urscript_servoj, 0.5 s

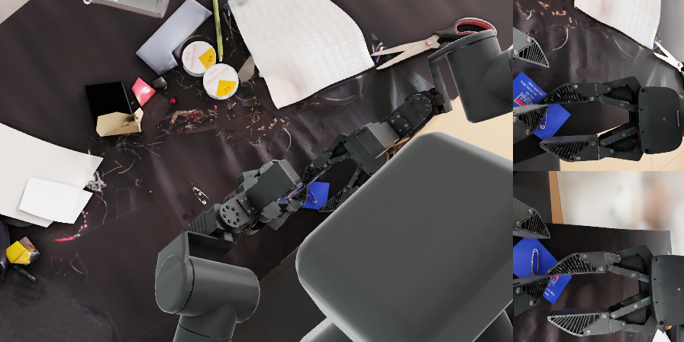R joints -22 -67 81 -109 -22 -10 22, 189 -74 16, -2 83 -56, 100 0 -4, 46. L joints 2 30 -48 -123 -25 40 -53, 229 -56 25, 2 -67 -74, -100 1 -3, 46. Camera 138 91 1028, 14 -11 -98, -60 -80 0
servoj([-0.3791, -1.1696, 1.4152, -1.8939, -0.3767, -0.1770, 0.3886]) # right
rq_move(147) # right
servoj([0.0373, 0.5238, -0.8332, -2.1459, -0.4283, 0.6970, -0.9193]) # left
rq_move(145) # left

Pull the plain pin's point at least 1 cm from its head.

servoj([-0.3778, -1.1593, 1.4155, -1.8754, -0.3749, -0.1876, 0.3890]) # right
rq_move(148) # right
servoj([0.0241, 0.4960, -0.8560, -2.1208, -0.4432, 0.6990, -0.9154]) # left
rq_move(148) # left
